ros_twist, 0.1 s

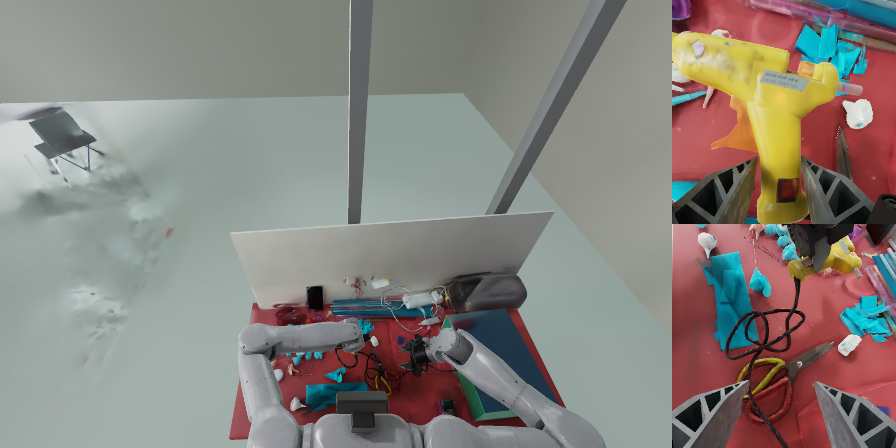R 294 -180 205, 14 56 -82, 97 -24 0, 45. L 369 -6 128, 23 -5 -97, 23 -97 10, 29. Camera -81 41 1311, 70 2 -71, 0 -100 -2

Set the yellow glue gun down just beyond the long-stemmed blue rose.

right_twist: {linear: {x: 0.000, y: 0.000, z: 0.000}, angular: {x: -0.01, y: -0.03, z: 0.00}}
right_gripper: {position: 0.045}
left_twist: {linear: {x: -0.018, y: 0.051, z: -0.040}, angular: {x: 0.13, y: 0.01, z: 0.04}}
left_gripper: {position: 0.000}
